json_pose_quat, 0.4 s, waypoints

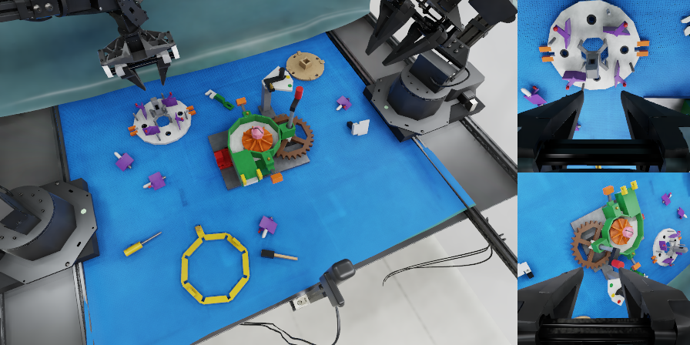R -34 -231 300, -8 58 -81, 39 76 51, 36. L 213 161 142, 0 -2 -100, 0 -100 2, 36. Camera -331 135 646, 42 -20 -89, -39 -92 2
{"right": {"position": [-0.034, -0.231, 0.300], "rotation": [0.098, -0.179, -0.934, -0.293], "gripper": 0.036}, "left": {"position": [0.213, 0.161, 0.142], "rotation": [0.010, 1.000, 0.002, 0.001], "gripper": 0.036}}

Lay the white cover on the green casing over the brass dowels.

{"right": {"position": [-0.034, -0.230, 0.298], "rotation": [0.098, -0.179, -0.934, -0.291], "gripper": 0.037}, "left": {"position": [0.215, 0.173, 0.128], "rotation": [-0.001, 1.000, 0.023, -0.006]}}
